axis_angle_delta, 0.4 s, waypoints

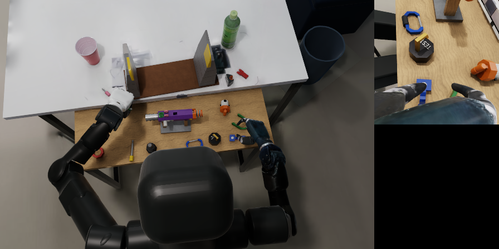R 371 -244 18, 22 70 -68, 98 -15 16, 35, tips -20 94 157, -25 150 172, -25 101 110, -42 106 103, -57 111 98. L 486 179 83, -3 -1 -100, 92 -39 -2, 10, tips 7 98 163, 3 126 175, 26 102 112, 42 102 104, 58 110 101. Camera 7 -12 1219, 32 -2 -95, -11 -99 -1

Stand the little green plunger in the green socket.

right position: -2.2 -3.4 -2.8; rotation: 0.16 0.96 -0.20 8.0; gripper: 4.1; thumb: 0.0 0.0 0.0; index: 0.0 -0.1 0.0
left position: -1.7 -6.9 2.0; rotation: -0.94 0.34 -0.07 20.4; gripper: 0.0
